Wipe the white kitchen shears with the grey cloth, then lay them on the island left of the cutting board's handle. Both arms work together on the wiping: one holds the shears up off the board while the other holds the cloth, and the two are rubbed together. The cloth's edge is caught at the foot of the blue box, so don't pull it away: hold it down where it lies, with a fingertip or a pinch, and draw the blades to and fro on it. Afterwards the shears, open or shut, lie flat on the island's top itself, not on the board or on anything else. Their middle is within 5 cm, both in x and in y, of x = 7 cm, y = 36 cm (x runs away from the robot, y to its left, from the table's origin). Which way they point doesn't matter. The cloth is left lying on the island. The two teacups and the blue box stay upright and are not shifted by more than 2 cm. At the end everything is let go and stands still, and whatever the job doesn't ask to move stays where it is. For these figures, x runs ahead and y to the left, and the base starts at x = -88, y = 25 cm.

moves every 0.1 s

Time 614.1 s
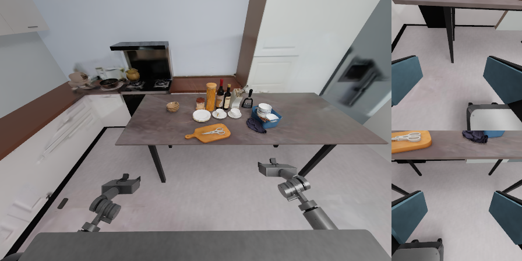C542 R605678366503566575600499497083e607639249 L402691351499568573600499501083e398642235 E500541

L500500500500499499500e501500500 B500500502
L500498500499497498500e503500502
L498498498497493497500e505500504
L497497497496490495500e507500505
L497497496496486493500e510500506
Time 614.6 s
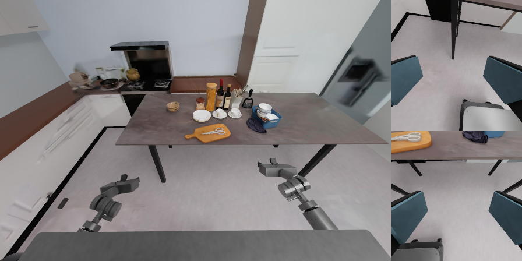C542 R605678366503566575600499497083e607639249 L400692349495573568599493515083e400642236 E500541

L496496494495483492500e512500507
L495494491494480490500e513500508
L495493488494477489500e514500509
L495492485494475489500e516499510
L496491481493472489500e517499511
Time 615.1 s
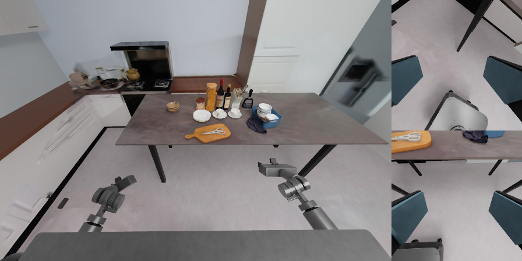C542 R605678366503566575600499497083e607639249 L396690340484583553579479557083e408642240 E500541

L496489478493470489500e517498512
L498487476494469490500e518498511
L500487473494468490500e519497511
L502486470494467490500e518496511
L503485468494467491500e518496511
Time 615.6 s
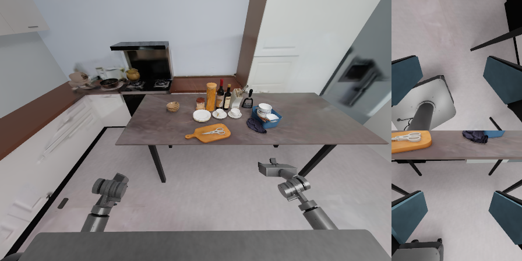C542 R605678366503566575600499497083e607639249 L396684323476593527526480594083e417641246 E500541

L505484466495467493500e518496510
L508484466495468494500e517495509
L510484467494470494500e516495510
L511484469494472495500e515494510
L512484472495475496500e513495509
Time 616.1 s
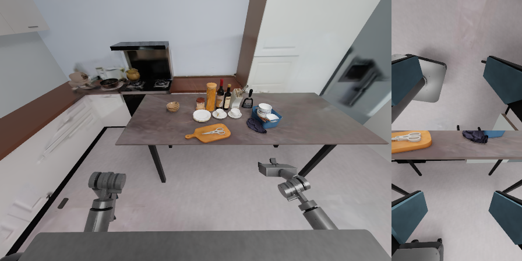C542 R605678366503566575600499497083e607639249 L400676304478598500468492594083e425638251 E500541

L512485474495477497500e512495507
L510487478496481498500e510496506
L509489483497485499500e508496504
L507492488497489499500e506497504
L504495495499494500500e504498503
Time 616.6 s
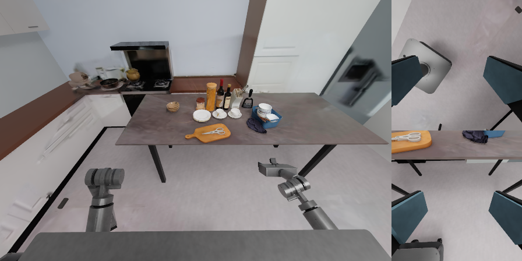C542 R605678366503566575600499497083e607639249 L405671293483598487442501581083e429637253 E500541

L501498499e502499501
hold
hold
L500499502
L500499502
hold
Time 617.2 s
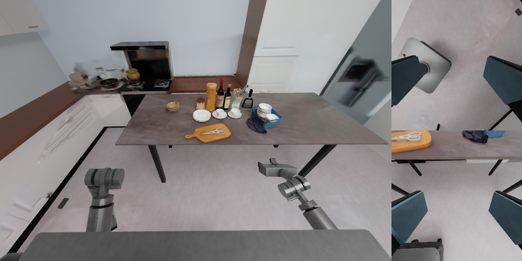C542 R605678366503566575600499497083e607639249 L405671293483598487441500581083e429637253 E500541

R495499500e500500500
R482497501501496500500e499499501
R464495501501492499500e499499501
R447493498501490498500e498499503
R432492493502487499500e497499503
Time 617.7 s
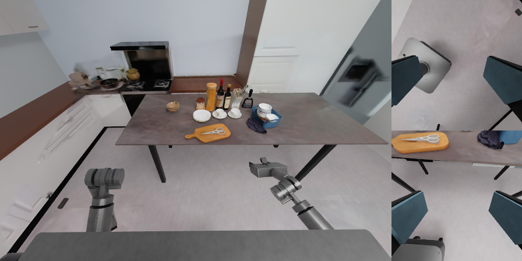C542 R587675365495565576600498509083e607639250 L405671293483598487441500580083e429637253 E500541

R422493487502485499500e496499502
R415495479501483499500e495499503
R412496470501482500500e494499503
R413498462501482501500e494499501
R417500455500483501500e494499501
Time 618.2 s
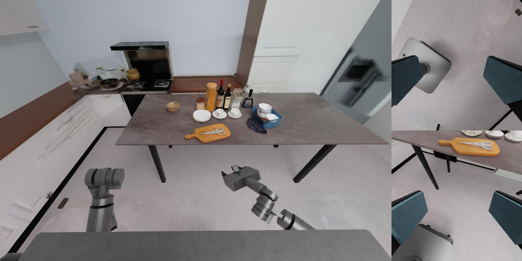C542 R542673350471563572592497540083e604638251 L405671293483598487441500580083e429637253 E500541

R426502451499484501500e494499501
R437503451499485501500e494500500
R450502456499488501500e495500499
R464502465499491501500e496500499
R480501479500494501500e498500499
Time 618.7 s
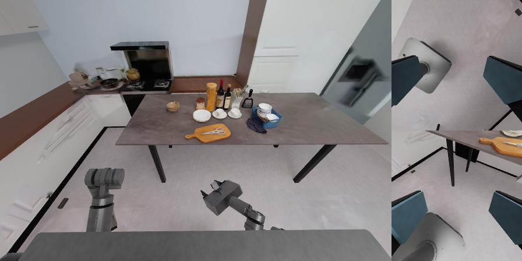C542 R514674328454564562581500559083e601638252 L405671293483598487441500580083e429637253 E500541

R493501492e500500500
hold
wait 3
B505498498
B509496496
B514494495
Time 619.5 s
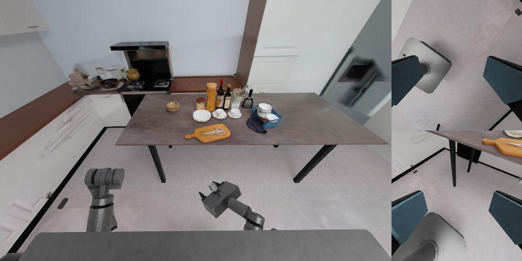C542 R513674327453563562580500560083e601638252 L405671293483598487441500581083e430637254 E500541

B517492495
B518492494
B518491494
B517492494
B517492494
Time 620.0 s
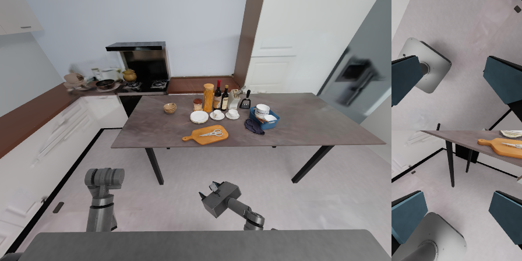C542 R510675332454563562581500559083e597640256 L401672299483598487441500581083e425638260 E500541

B517492494
B517492494
B518491494
B518491494
B518491494
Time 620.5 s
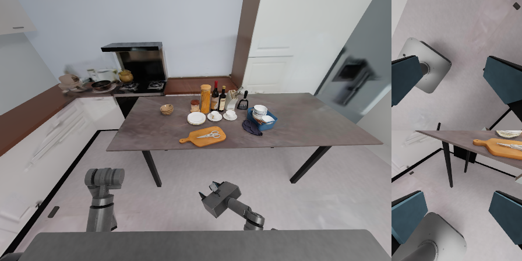C541 R511669327453563562580500560083e599633251 L403665292483598487440500580083e427631253 E500541

B517492494
B517492494
B517492494
B517492494
B518491494
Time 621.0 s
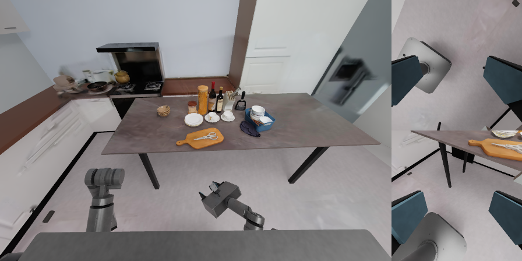C541 R516669330454563562580500560083e604633254 L408665297483598487441500581083e432631257 E500541

B518491494
B518491494
B518492494
B517492494
B517492494
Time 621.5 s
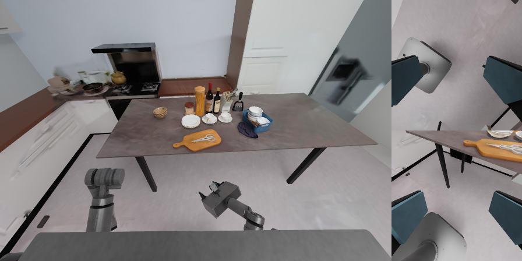C542 R512671331454563562581500559083e599636255 L403668299483598487442500581083e427634259 E500541

B517492494
B517492494
B518492494
B518491493
B518491493
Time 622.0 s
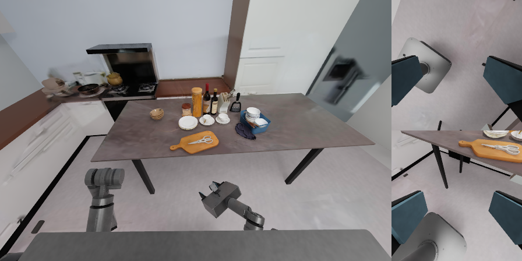C541 R514671330453563562580500560083e602636255 L406668296483598487441500580083e430634256 E500541

B518491494
B517492494
B517492494
B517492494
B517492494
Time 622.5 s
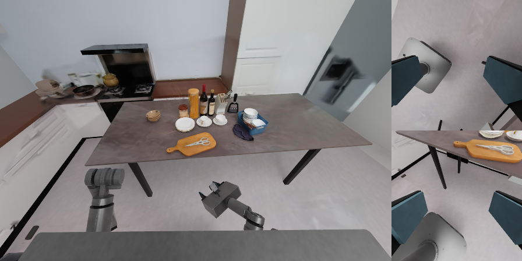C541 R514671329453563562580500560083e603635254 L407667294483598487440500580083e431634255 E500541

B518492494
B518492494
B518492494
B518491494
B517491494
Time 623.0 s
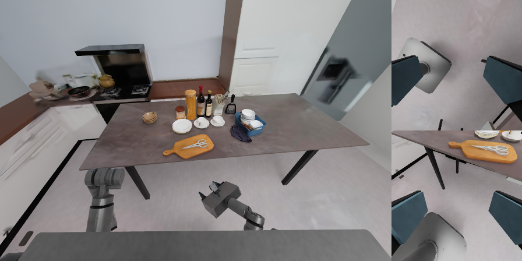C541 R509667330453563562580500560083e597631255 L401664297483598487441500581083e425630257 E500541

B517491494
B517492494
B518492494
B518492494
B518492494
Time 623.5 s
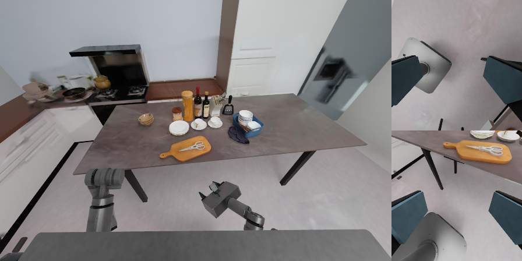C542 R514668329454563562580500560083e602633253 L406665296483598487441500581083e430631256 E500541

B518492493
B517492494
B517492494
B517491494
B518491494
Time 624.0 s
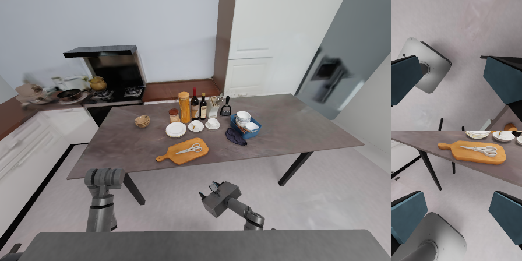C541 R510670331453563561580500561083e598635256 L402667296483598487440500580083e426633257 E500541

B518491494
B518492494
B518492494
B517492494
B517492494
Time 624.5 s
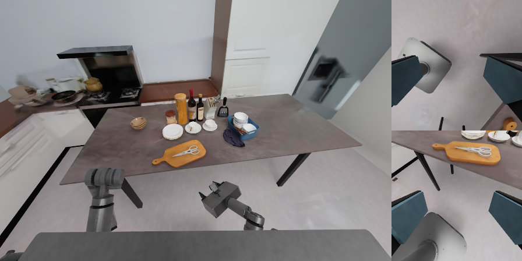C542 R514668330454563562580500559083e602632254 L406665297483598487441500581083e430631257 E500541

B517492494
B518492494
B518492493
B518492494
B518492494
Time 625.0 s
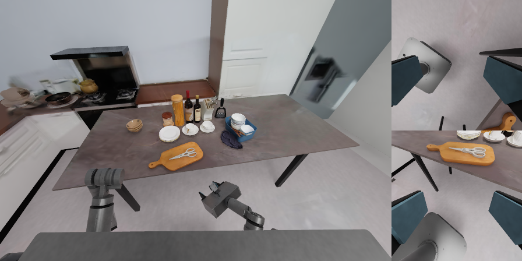C541 R513670330454563562581500559083e600635254 L405667297483598487441500581083e429633257 E500541

B517491494
B517491494
B517491494
B518492494
B518492494
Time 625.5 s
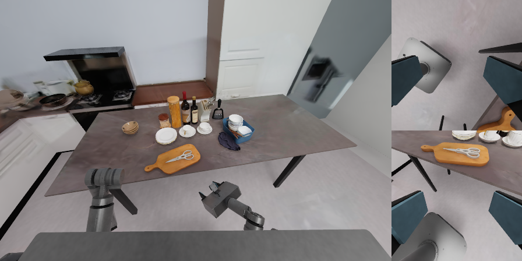C541 R513670331453563562580500560083e601634255 L406667297483598487441500581083e430633257 E500541

B518492494
B518492494
B517492494
B517492493
B517492493
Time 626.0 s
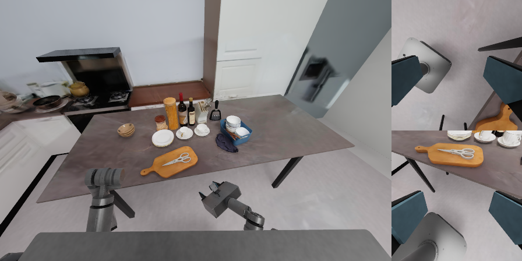C542 R514671328453563562580500560083e602636253 L406668295483598487441500581083e430634255 E500541

B518492494
B518492494
B518492494
B518492494
B517492494
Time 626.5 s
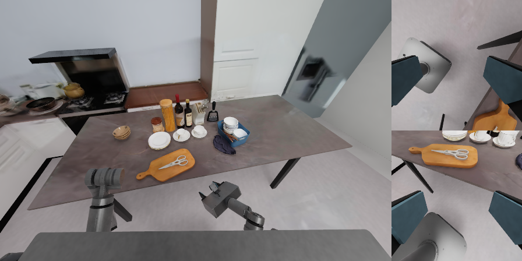C542 R511673328453563562580500560083e600638253 L404670294483598487440500580083e428636254 E500541

B517492494
B517491494
B518491494
B518491494
B518492494
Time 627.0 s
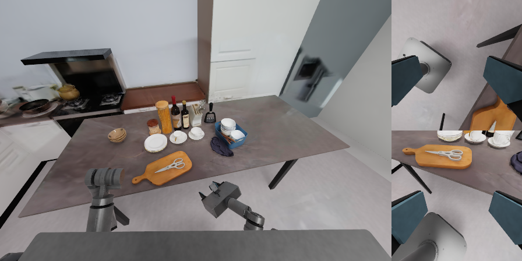C542 R513672328453563562580500560083e601636253 L405668294483598487441500581083e429634255 E500541

B518492494
B517492494
B517492494
B518492493
B518492493
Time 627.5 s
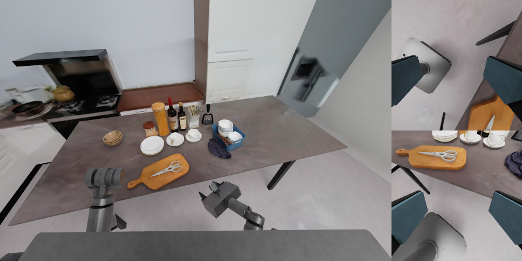C541 R512667330453563562580500560083e601631254 L405664295483598487441500580083e429630256 E500541

B518492494
B518492494
B518492494
B518492494
B517492494
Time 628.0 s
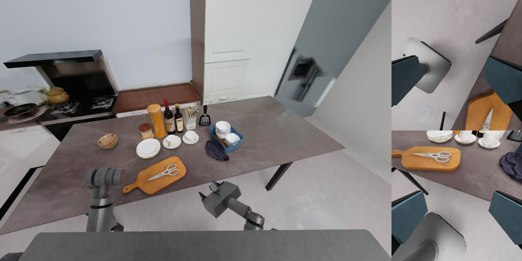C542 R515668329453563562580500560083e604633254 L408665295483598487440500580083e432631255 E500541

B517492494
B517492494
B518492494
B518492494
B518492494
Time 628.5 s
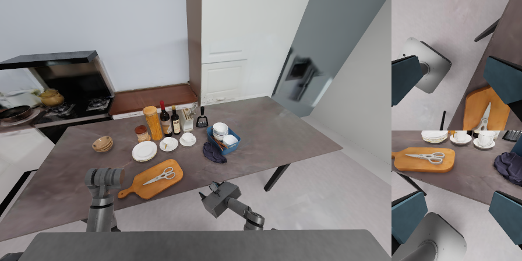C541 R509669329453563561580500560083e598633253 L402665294483598487440500580083e426631255 E500541

B518492494
B517492494
B517492494
B517491494
B518491494
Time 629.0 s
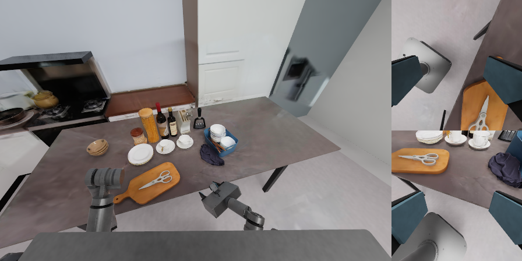C542 R512670327454563562580500559083e600634251 L404666294483598487441500581083e428633254 E500541

B518492494
B518492494
B518492493
B518492494
B518492494
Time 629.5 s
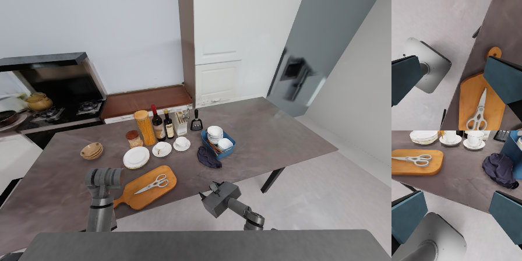C542 R515673327453563561580500561083e603637253 L407669293483598487440500580083e432635253 E500541

B518492494
B517492494
B517492494
B517492494
B518492494
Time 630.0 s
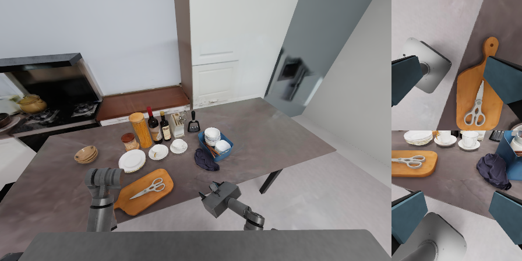C541 R515671328453563562580500560083e603635252 L407667294483598487441500581083e431633254 E500541

B518492494
B518492494
B518492494
B518492494
B518492494
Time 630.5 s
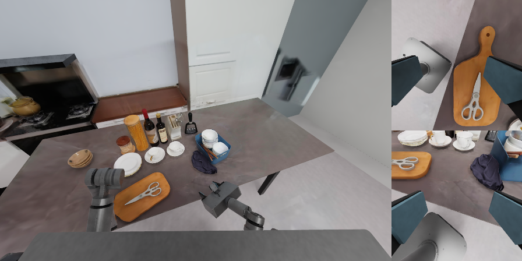C542 R513672330453563562580500560083e601636255 L405668296483598487441500580083e429634256 E500541

B518492493
B517492494
B517492494
B517492494
B518492494
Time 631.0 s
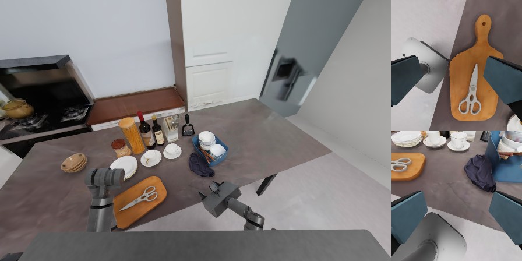C541 R511671330453563562580500560083e599636255 L403668296483598487441500581083e427634257 E500541

B518492494
B518492494
B518492494
B513494495
B509496497
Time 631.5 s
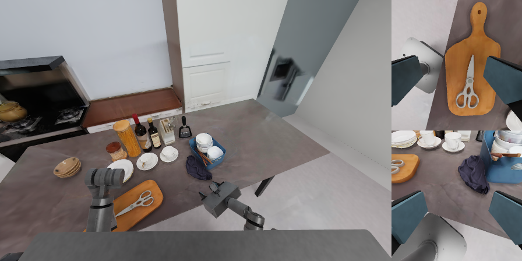C541 R513672328453563562580500560083e601636252 L405669293483598487441500580083e429635254 E500541

hold
hold
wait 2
B506498499
B511497497
B515497497
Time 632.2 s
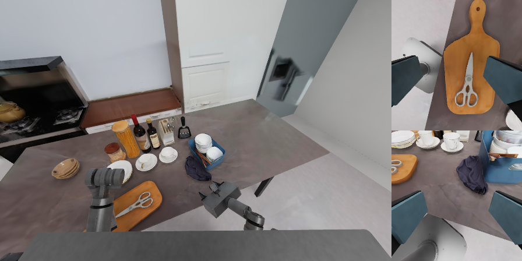C541 R512672329453563562580500560083e600636253 L404668294483598487441500580083e429635255 E500541

B518496496
B519496496
B519496496
B519496496
B519496496
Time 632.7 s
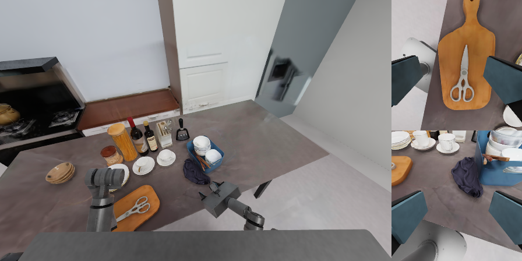C542 R513672331453563562580500560083e601636256 L405668297483598487441500580083e429635257 E500541

B519496496
B519496497
B519496497
B519496496
B519496496
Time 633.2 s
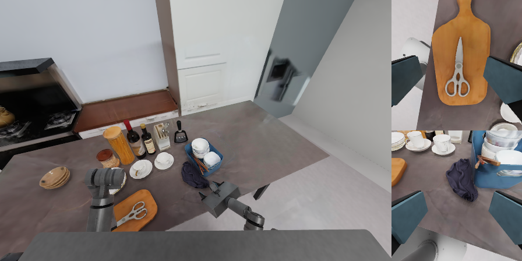C542 R508675329453563562580500560083e596639253 L400672294483598487440500580083e425638254 E500541

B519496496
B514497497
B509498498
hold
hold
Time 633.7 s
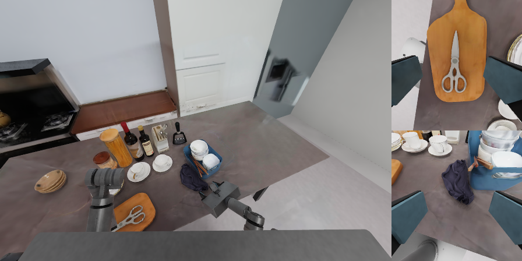C541 R515671326453563561580500561083e604636251 L408668291483598487440500580083e432634251 E500541

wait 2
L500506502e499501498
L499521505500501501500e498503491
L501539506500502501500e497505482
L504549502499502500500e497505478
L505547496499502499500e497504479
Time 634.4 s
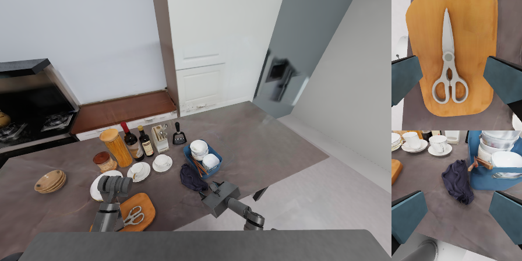C541 R515671326453563561580500561083e604636251 L409684294482598488442499582083e431636246 E500541

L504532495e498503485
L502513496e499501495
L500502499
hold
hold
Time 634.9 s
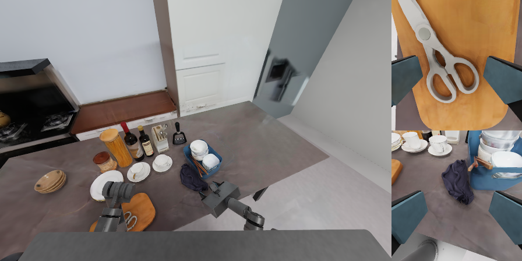C541 R515671326453563561580500561083e604636251 L410690293483598488443500582083e431636242 E500541

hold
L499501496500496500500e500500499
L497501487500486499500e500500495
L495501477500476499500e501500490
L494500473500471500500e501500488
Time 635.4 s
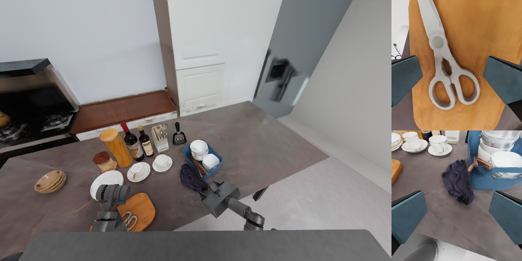C541 R515671326453563561580500561083e604636251 L408690287486598485424500565083e431636239 E500541

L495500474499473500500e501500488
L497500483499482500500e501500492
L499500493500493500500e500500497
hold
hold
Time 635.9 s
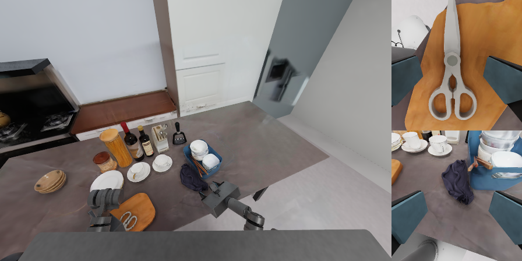C541 R515671326453563561580500561083e604636251 L407690281490598481411500547083e431637236 E500541

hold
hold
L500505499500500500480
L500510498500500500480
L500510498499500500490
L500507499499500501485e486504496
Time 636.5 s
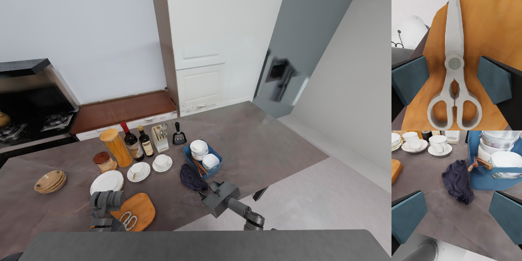C541 R515671326453563561580500561083e604636251 L407694280490598481411500546061e431637235 E500541

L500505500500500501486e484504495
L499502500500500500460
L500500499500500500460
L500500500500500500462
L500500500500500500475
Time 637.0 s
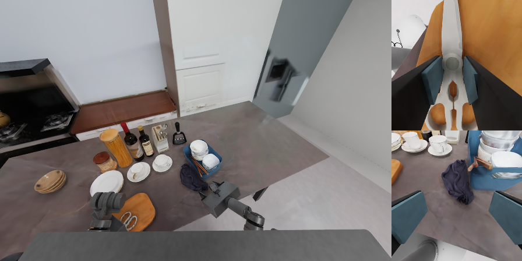C541 R515671326453563561580500561083e604636251 L407695280490598481411500546026e427638234 E500541

L500500500500500500475
L500500500500500500475
L500494500
L500488500
L500486501
L500486501
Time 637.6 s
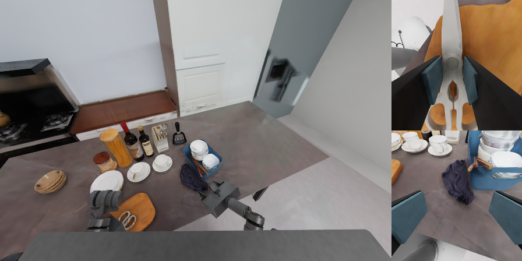C541 R515671326453563561580500561083e604636251 L407690279490598480411500546026e427638235 E500541

L500486501
L500486501
L500492501e495501502
L500498501e495501500
hold
